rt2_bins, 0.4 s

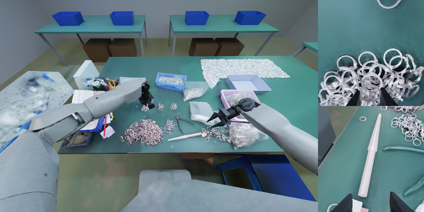R 409 -261 118, -28 78 -56, 94 33 0, 36. L 617 156 36, 1 0 -100, -51 86 0, 19. Base. Camera 160 59 671, 57 0 -82, -1 -100 0

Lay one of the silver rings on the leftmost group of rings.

0 128 128 128 128 128 128 154 127 128 124 128 129 128 220 128 128 128
